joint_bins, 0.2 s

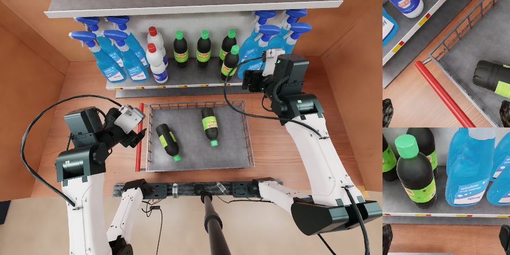R joints 6 80 76 -31 4 3, 421 -218 312, 82 2 -57, 2 -100 0, 93. L joints 10 54 62 -59 21 52, 255 238 273, 64 -24 -73, -63 -71 -32, 88. Camera 64 27 792, 30 1 -95, -2 -100 -1

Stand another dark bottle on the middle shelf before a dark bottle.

117 112 118 121 116 120 255 120 129 127 126 123 139 240
